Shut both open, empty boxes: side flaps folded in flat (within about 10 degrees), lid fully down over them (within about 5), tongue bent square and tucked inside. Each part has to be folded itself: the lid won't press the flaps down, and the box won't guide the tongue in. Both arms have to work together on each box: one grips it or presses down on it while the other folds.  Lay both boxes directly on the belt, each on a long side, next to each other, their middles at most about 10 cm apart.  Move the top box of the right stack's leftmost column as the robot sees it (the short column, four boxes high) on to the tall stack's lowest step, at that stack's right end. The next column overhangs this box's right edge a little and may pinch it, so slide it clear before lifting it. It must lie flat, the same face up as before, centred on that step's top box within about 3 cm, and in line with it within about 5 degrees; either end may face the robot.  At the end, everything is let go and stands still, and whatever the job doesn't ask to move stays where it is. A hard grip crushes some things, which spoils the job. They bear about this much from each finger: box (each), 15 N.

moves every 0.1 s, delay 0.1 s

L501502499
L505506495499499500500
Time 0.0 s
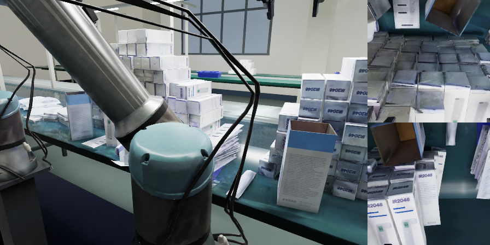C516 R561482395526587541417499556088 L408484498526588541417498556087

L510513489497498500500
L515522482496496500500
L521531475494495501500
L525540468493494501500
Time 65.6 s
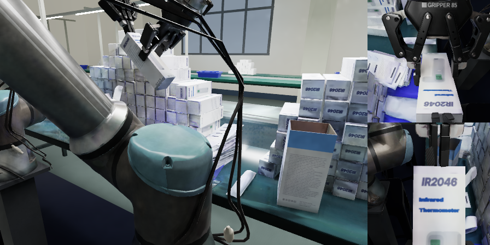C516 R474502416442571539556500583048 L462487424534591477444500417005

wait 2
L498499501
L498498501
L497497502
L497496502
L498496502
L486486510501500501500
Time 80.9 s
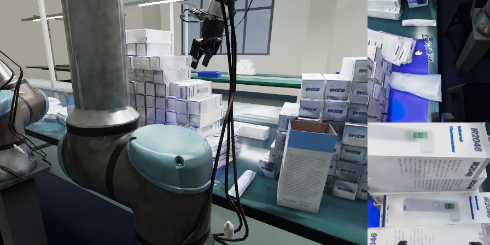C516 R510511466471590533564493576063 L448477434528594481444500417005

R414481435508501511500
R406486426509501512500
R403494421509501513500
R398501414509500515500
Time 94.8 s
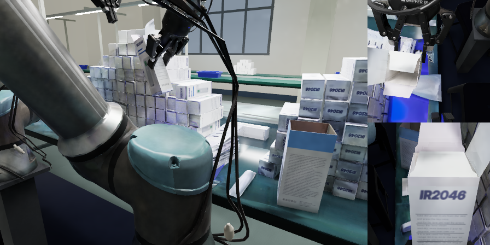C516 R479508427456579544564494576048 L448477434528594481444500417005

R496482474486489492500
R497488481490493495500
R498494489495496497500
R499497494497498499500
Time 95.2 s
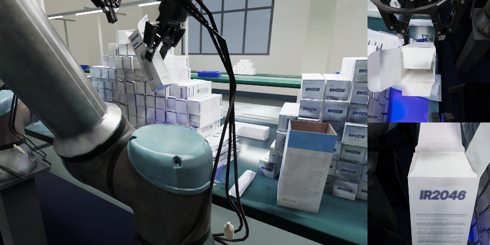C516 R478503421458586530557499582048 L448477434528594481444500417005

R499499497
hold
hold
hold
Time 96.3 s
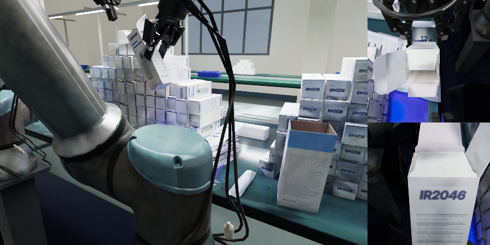C516 R477503420459587528556500583048 L449474434528594480443499418005

L511443507493503500500
L507463505495502500500
L504480503
L502490502
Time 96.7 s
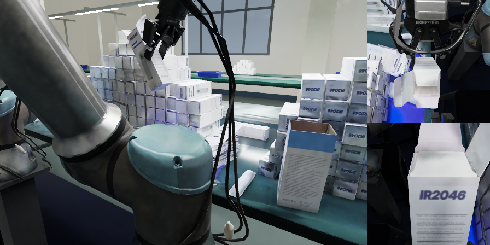C516 R477503420458587528556500583048 L452460436527592474441494419005

L501495501
L501498501
L500499500
hold
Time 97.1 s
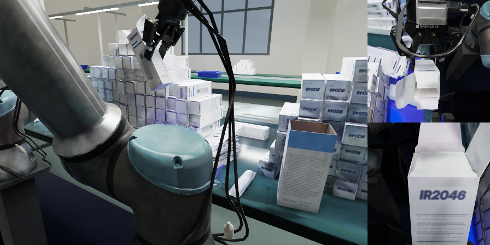C516 R477503420458587528556500583048 L452458436527592473441494419005

hold
L506507504498501500500
L518522514492503498500
L529535526486504496500
L531539531484504494500
L525531527487503495500
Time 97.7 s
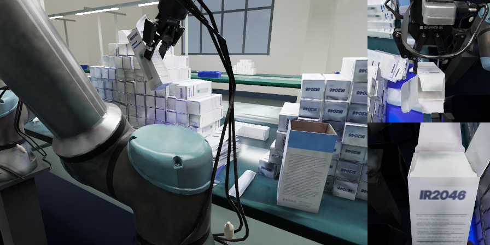C516 R477503420458587528556500583048 L456461439528590467439490421005

L516521519491502496500
L509512511495501498500
L504506506
L502503503
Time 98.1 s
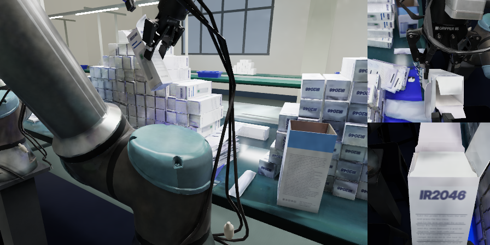C516 R477503420458587528556500583048 L460467444530586459437485423005

L501502501
hold
hold
hold
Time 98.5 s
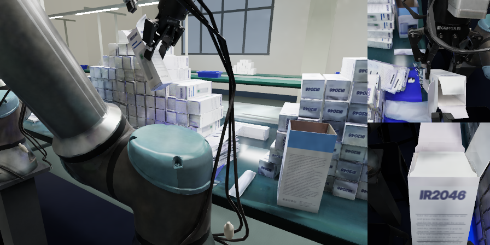C516 R477503420458587528556500583048 L461468445530585458437484424005

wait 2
L502502497500500500530
L504505495500500500530
L506507494500500500530
L507508493500500499529
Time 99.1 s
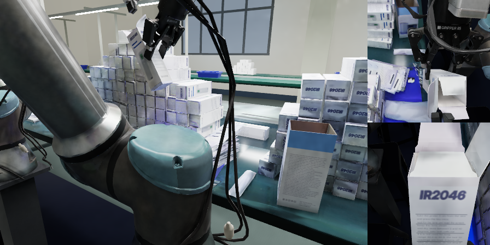C516 R477503420458587528556500583048 L461469444530586458437484424013

L507508493500500499514
L507508494
L507507494
L506507495
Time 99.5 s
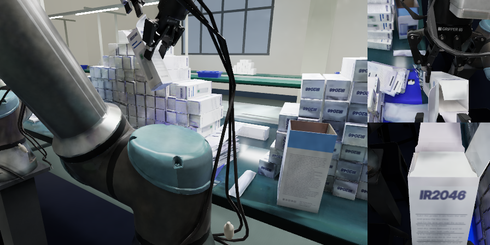C516 R477503420458587528556500583048 L463471442530585458437485424035

L506506495
L505505495
L504505496
L504504496
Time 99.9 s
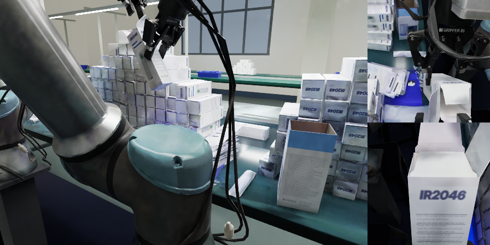C516 R477503420459587528556500583048 L465472441531585458437485424035

L503504497
L503503497
L503503497
L503502498
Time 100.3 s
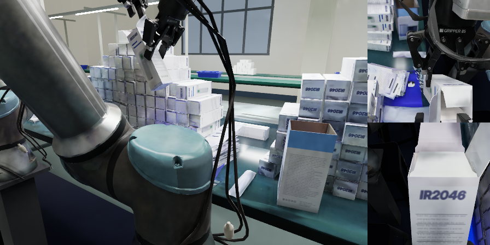C516 R477503420459587528556500583048 L465473440531585458437485424035

L503502498
L502502498
L502502498
L502503498
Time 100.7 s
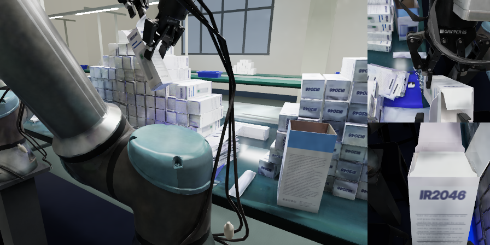C516 R477503420459587528556500583048 L466474440531585458437485424035

L502503498
L502503498
L502502498
L503502498
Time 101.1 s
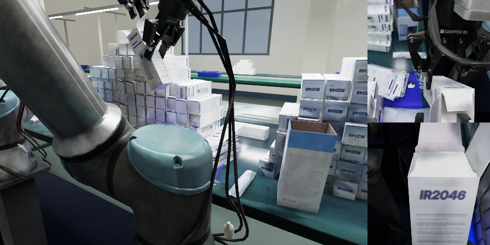C516 R477503420459587528556500583048 L467475439531585458437485424035

L502502498
L502501499
hold
hold
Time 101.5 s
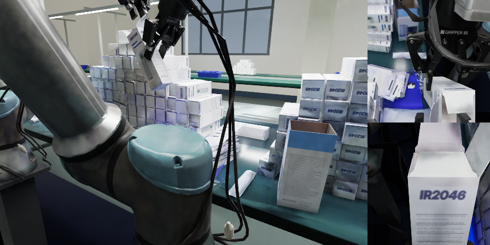C516 R477503420459587528556500583048 L467475439531585458437485424035

hold
L500500500500500501469
L500500500500500501469
L500500500500500501469
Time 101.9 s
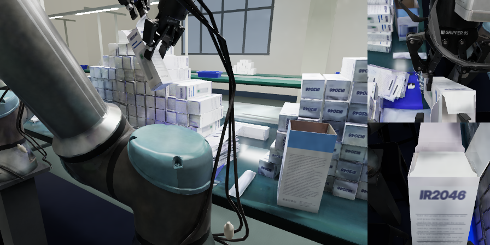C516 R477503420459587528556500583048 L467475439531585458437485424035

hold
L500499500500500500485
hold
hold
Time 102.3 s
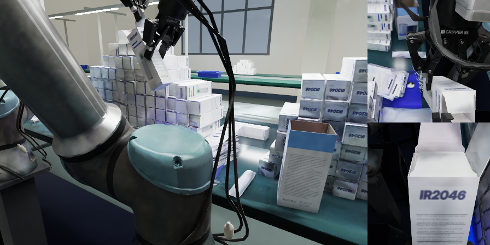C516 R477503420459587528556500583048 L467475439530586458437484424004

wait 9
L500501500505497497495
L500501501510493493514
L501501501515490490500
L501500502518488488500
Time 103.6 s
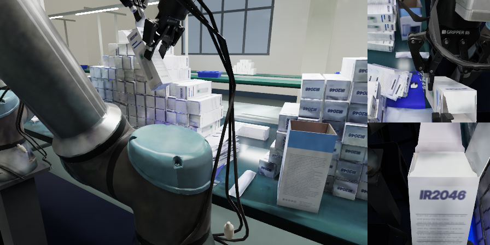C516 R477503420459587528556500583048 L467475439533586461439489422003

L502500502519486487500
L502499502520486486490
L502499502520485486486
L502499502520485485486
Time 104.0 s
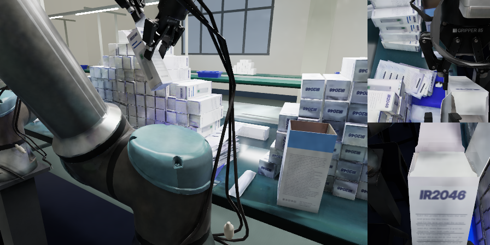C516 R477503420459587528556500583048 L467475439545587479447507416019

L502498502520485485486
L502498503521485485500
L496491501516489489507
L490484500511492492507
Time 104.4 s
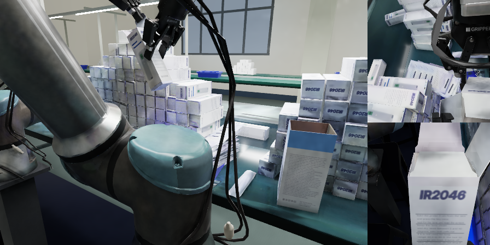C516 R477503420459587528556500583048 L468475440556583500460528413005

L486481497506496495540
L483481494503498498540
L487486495501499499540
L491490496500500499540
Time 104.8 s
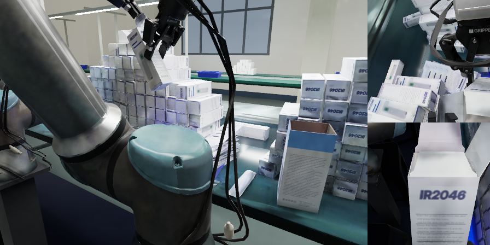C516 R477503420459587528556500583048 L465472439560579509465536413020

L495494497500500500540
L498496499500500500536
L499498499500500500529
L500498500500500500527
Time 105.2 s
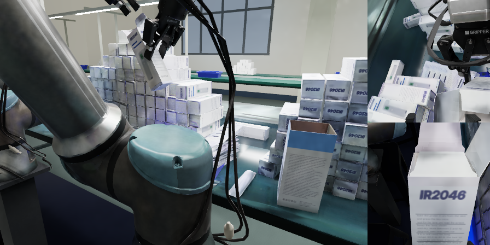C516 R477503420459587528556500583048 L463470438561579509466536413059

L500499500500500500514
hold
hold
hold
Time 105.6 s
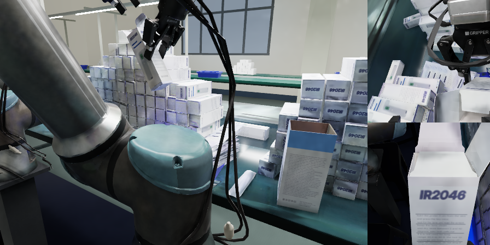C516 R477503420458587528556500583048 L463470438561579509466536413079

L500500500514518502500
L500501500527535504500
L500501500540552506500
L500500500549563507500
L500501500553569508500
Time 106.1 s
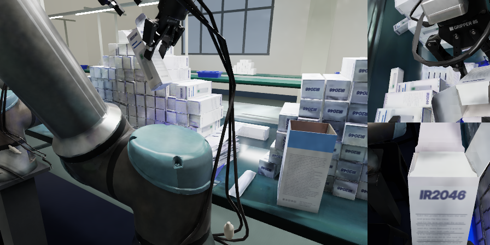C516 R477503420459587528556500583048 L463469438561579509446549432079

L500501500556572509500
L500501500557573509500
L500501500558575509500
L500501500546559507500
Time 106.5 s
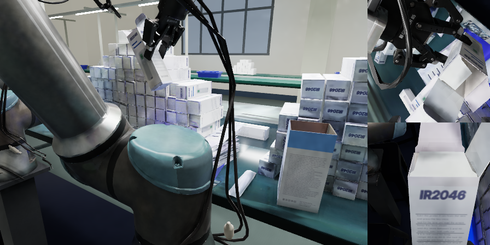C516 R477503420459587528556500583048 L463469438561579509421561494079

L500501500534543505500
L500501500522528504500
L500500500512515502500
L500500500506508501500
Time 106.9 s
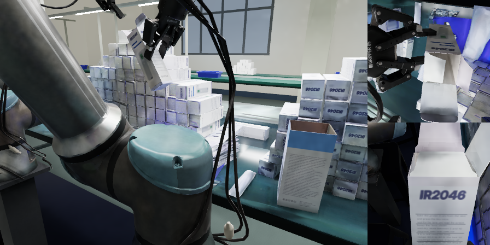C516 R477503420459587528556500583048 L463469438561579509426552544079

L500500500502504501500
hold
hold
hold
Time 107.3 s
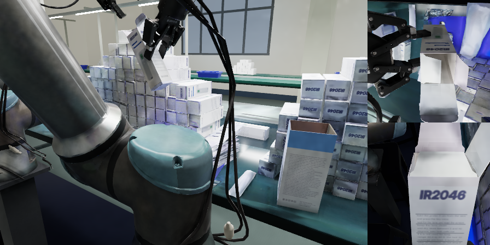C516 R477503420459587528556500583048 L463469438561579509429549549079

hold
hold
hold
hold
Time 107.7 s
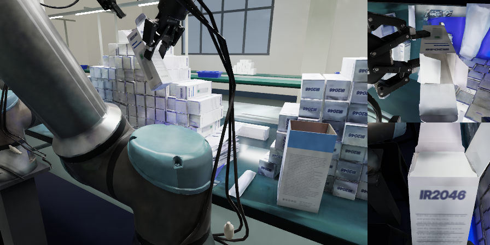C516 R477503420459587528556500583048 L463470438561579508429549550079

L501508494
L503526479
L504544465
L503548462
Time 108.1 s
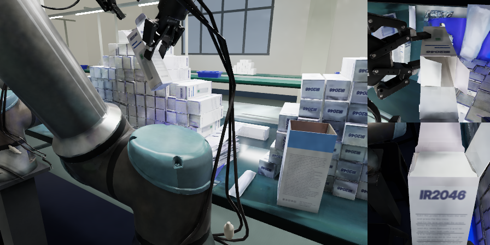C516 R477503420459587528556500583048 L463472436561579509428550549079

L502538470
L501526480
L500514489
L500507494
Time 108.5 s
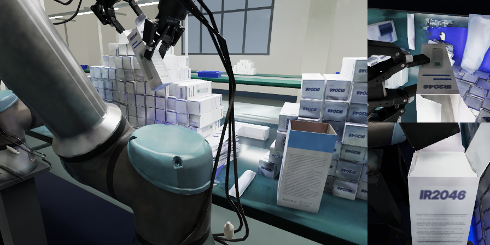C516 R477503420459587528556500583048 L464481429561579509428550549079

L500504497
L500502499
hold
hold
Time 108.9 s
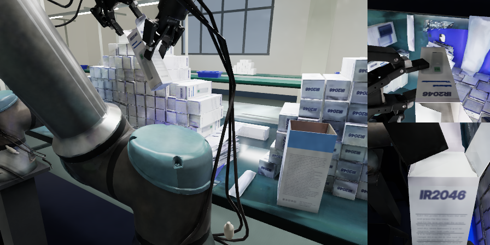C516 R477503420459587528556500583048 L464482428561579509428550549079

L500500500501500499460
L500499500501500499460
L500499500501500500460
hold
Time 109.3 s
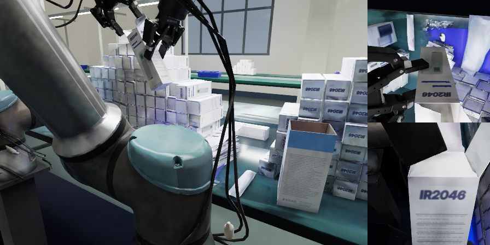C516 R477503420459587528556500583048 L464483428561579509429550549071

L500500500500499500460
L500500500500499500471
L500500500499499500480
L500500500499500500480
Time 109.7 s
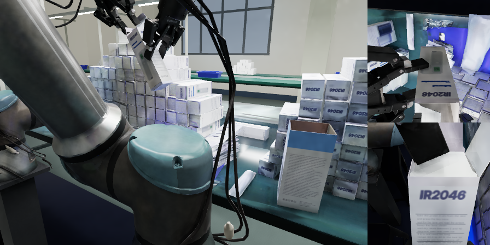C516 R477503420459587528556500583048 L464483428561579510428549549032

L500500500500500500494
hold
hold
hold
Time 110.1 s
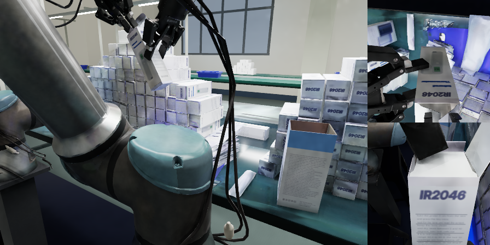C516 R477503420459587528556500583048 L464482428561579509428550549019

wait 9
L500501500
L501501500
L501502500
L501502499
L501502499
L501502499
L501502499
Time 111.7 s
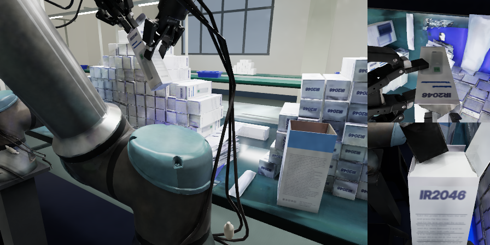C516 R477503420459587528556500583048 L464483428561579510428549549019

L502502499
L502502499
L502502499
L502502499
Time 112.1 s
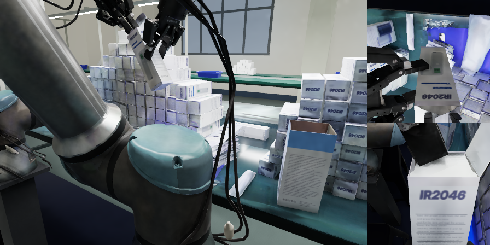C516 R477503420459587528556500583048 L464483427561579510428550549019

L501502499
L501502499
L501502499
L502502499
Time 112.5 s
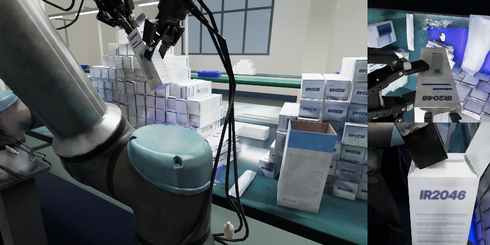C516 R477503420459587528556500583048 L465484427561579510428549549019

L502502499
L502502499
L502502499
L500500500
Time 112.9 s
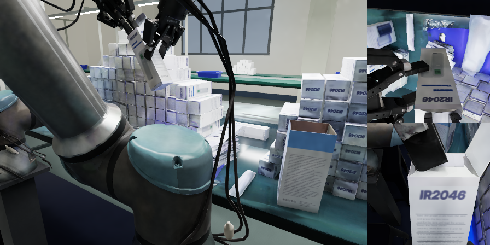C516 R477503420459587528556500583048 L465484427561579510428550549019

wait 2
L498499500
L498498501
L497497501
L498497501
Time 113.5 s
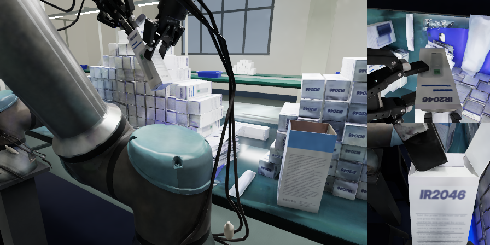C516 R477503420459587528556500583048 L465485427561579510428549549019

L496491500
L494485500
L493479506494504503486
L493474512488508507486
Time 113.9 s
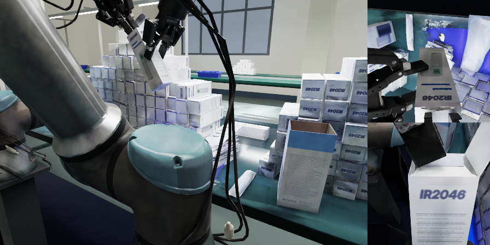C516 R477503420458587528556500583048 L464483427561579510428549549019

L494472517483511510486
L495470521480513512490
L496468523478515513500
L497467524477515513500
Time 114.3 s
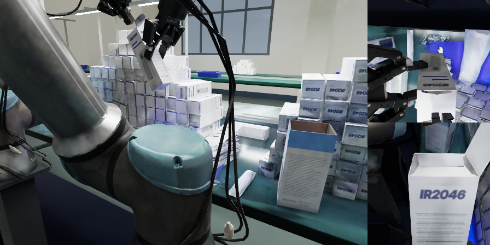C516 R477503420458587528556500583048 L462477431554584496428549549005

L500474522479514512500
L503482519481512511500
L505489516483511509494
L505494512487508507514
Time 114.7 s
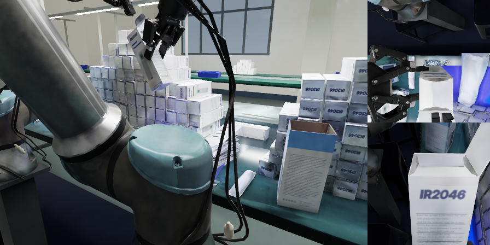C516 R477503420458587528556500583048 L462471436542587475428549549005

L505496510488507506500
L505498508490507506500
L505498508490506506505
L505499507491506505491
